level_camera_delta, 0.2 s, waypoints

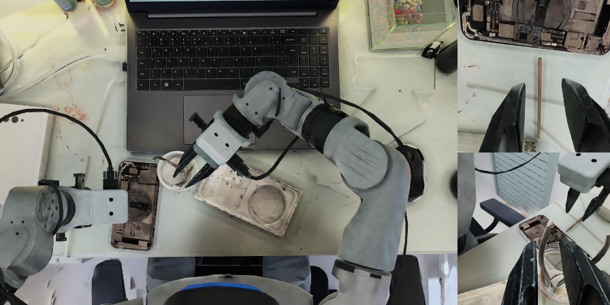R -56 744 31, -68 31 -67, -72 -10 69, 17. L -208 814 -12, 18 98 0, 3 -1 -100, 27. Camera 862, 1 100 9, 100 -1 0

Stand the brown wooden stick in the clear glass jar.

R515477512499506500501 L500500500500500500499
